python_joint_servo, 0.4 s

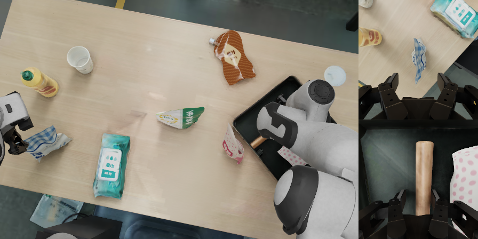R joints -15 49 4 -111 -10 160 -8, 579 -341 25, 0 1 -100, -63 -77 0, 42. L joints 19 -18 9 -163 5 144 30, 318 414 273, 0 0 -100, -78 -63 0, 66. Camera 258 -43 1300, 18 4 -98, 22 -98 0
right.servo_j([-0.255, 0.855, 0.078, -1.945, -0.167, 2.790, -0.143])
right.gripper.move(0.042)
left.servo_j([0.325, -0.314, 0.164, -2.837, 0.083, 2.519, 0.525])
left.gripper.move(0.066)

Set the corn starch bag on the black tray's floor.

right.servo_j([-0.257, 0.851, 0.080, -1.952, -0.166, 2.793, -0.142])
